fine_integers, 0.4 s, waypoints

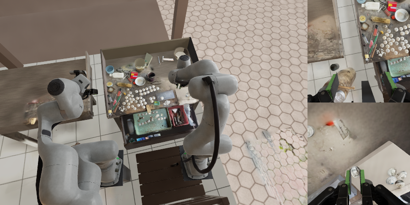R 565 -268 50, -2 -2 -100, -46 -89 3, 20. L 344 360 384, 46 0 -89, 0 -100 0, 88. Camera -196 -5 1238, 47 -3 -88, -7 -100 0
56500,-26773,5016,30328,-7329,-286,1951,34370,35967,38428,-30530,-39,-7399,8758

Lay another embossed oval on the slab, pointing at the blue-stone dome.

45933,-31129,6226,29979,-9227,-7,0,34369,35967,38429,-30529,-38,-7400,8760
